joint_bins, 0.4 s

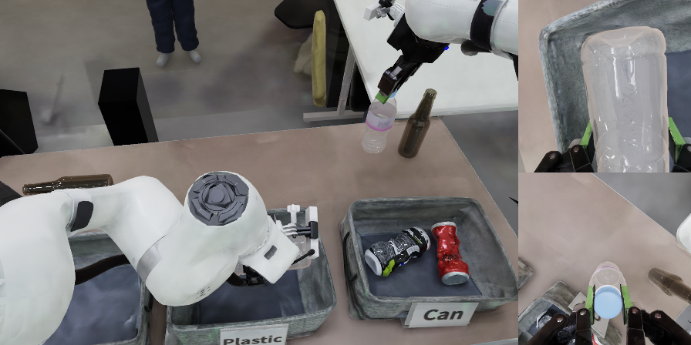R joints 13 4 -9 -103 11 119 -36, 633 -332 257, 22 17 -96, 62 -79 0, 33. L joints -53 8 6 -130 13 157 36, 418 -41 69, 30 -18 -94, -95 2 -31, 75. Camera 35 13 748, 65 -9 -75, -14 -99 0

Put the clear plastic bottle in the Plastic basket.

128 128 128 128 128 128 128 0 128 134 129 126 129 136 126 101
